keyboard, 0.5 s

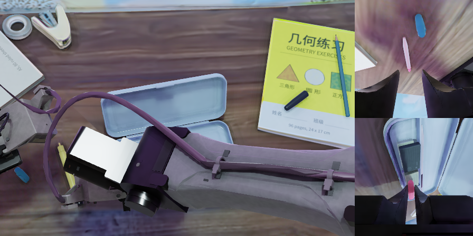R 34 661 205, 1 93 36, -14 -35 92, 11. L -271 633 181, 3 100 -3, 47 -4 -88, 40. Camera 699, 6 91 41, 100 -6 0

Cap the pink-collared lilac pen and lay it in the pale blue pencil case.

R> x11 L> a22 f31 s8 q3 j1 x1
